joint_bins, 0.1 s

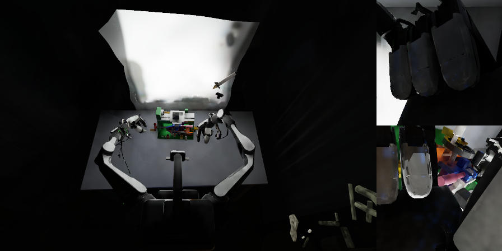R joints -17 -75 104 -141 63 110, 396 -150 133, -76 61 -21, -50 -34 80, 89, tips 34 133 70, 39 17 79, 26 76 4, 40 74 -8, 53 73 -26. L joints 49 -75 111 29 -26 -29, 538 252 49, 0 -96 -28, 98 5 -20, 28, tips 36 -100 71, 36 -46 72, 20 -73 12, 33 -72 -2, 47 -71 -16. Camera -172 -18 1301, 51 -3 -86, -1 -100 2

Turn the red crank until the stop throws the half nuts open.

128 128 128 128 128 128 249 128 128 128 128 128 128 128 128 128 128 128 128 128 128 128 128 125 133 134 123 128 94 128 128 128 128 128 128 128 128 128 128 128 128 128 128 128
